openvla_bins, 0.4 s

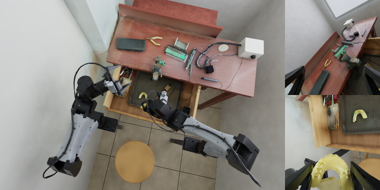R 26 61 848, -54 -20 82, 70 43 57, 59. L -89 -93 725, 83 -49 26, 39 85 34, 98. Camera 962, 0 -25 -97

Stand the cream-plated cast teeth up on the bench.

140 120 100 118 85 142 124 150 142 131 167 140 165 255
